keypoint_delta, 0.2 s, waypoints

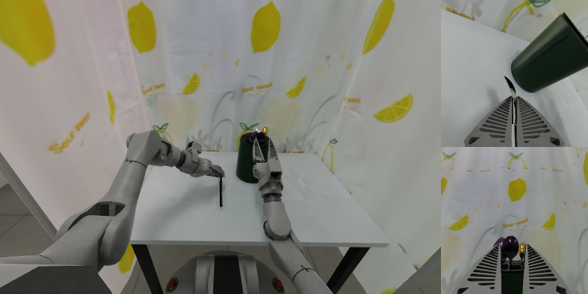R 179 354 658, 1 -40 92, 100 0 -1, 46. L 8 523 645, 64 64 42, 77 -56 -31, 5. Base. Camera 591, 0 50 86, 100 0 0

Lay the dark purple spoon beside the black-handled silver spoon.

R500500505495499500504499500 L496512505497510491503505487
